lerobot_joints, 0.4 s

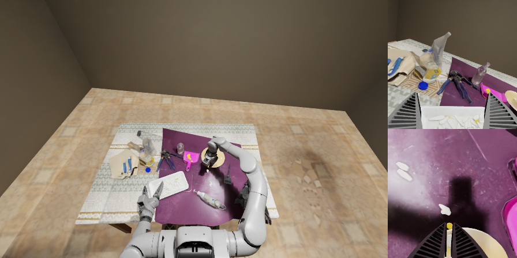R joints 29 -23 -130 -65 15 18 60, 576 -146 41, 0 0 -100, 60 80 0, 10. L joints 141 -18 -9 -167 -17 30 -11, 357 260 183, 93 0 -36, 13 -94 32, 119. Camera -61 26 1289, 64 -3 -77, -1 -100 3
{"right_j1.pos": 29.2, "right_j2.pos": -23.1, "right_j3.pos": -129.8, "right_j4.pos": -65.1, "right_j5.pos": 15.4, "right_j6.pos": 17.8, "right_j7.pos": 60.4, "right_grip.pos": 8, "left_j1.pos": 140.7, "left_j2.pos": -17.6, "left_j3.pos": -8.7, "left_j4.pos": -166.6, "left_j5.pos": -16.5, "left_j6.pos": 30.0, "left_j7.pos": -10.8, "left_grip.pos": 99}

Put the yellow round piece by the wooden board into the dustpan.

{"right_j1.pos": 29.4, "right_j2.pos": -23.0, "right_j3.pos": -129.7, "right_j4.pos": -65.1, "right_j5.pos": 15.8, "right_j6.pos": 17.5, "right_j7.pos": 60.6, "right_grip.pos": 5, "left_j1.pos": 140.7, "left_j2.pos": -17.6, "left_j3.pos": -8.7, "left_j4.pos": -166.6, "left_j5.pos": -16.5, "left_j6.pos": 30.0, "left_j7.pos": -10.8, "left_grip.pos": 99}
